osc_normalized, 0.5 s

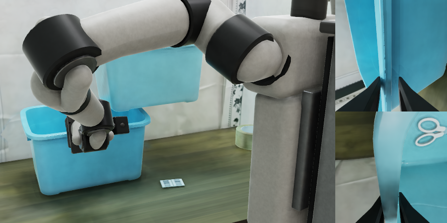R 510 -167 377, 26 7 -96, 20 97 12, 17. L 453 246 179, 88 -18 -43, -42 10 -90, 23. Camera -472 627 539, 78 -56 -29, -58 -81 0

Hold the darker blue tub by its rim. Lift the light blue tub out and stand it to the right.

[-0.068, -0.361, -0.010, -0.002, 0.001, -0.006, 1.00, -0.156, 0.038, 0.048, 0.008, 0.015, 0.004, 0.52]
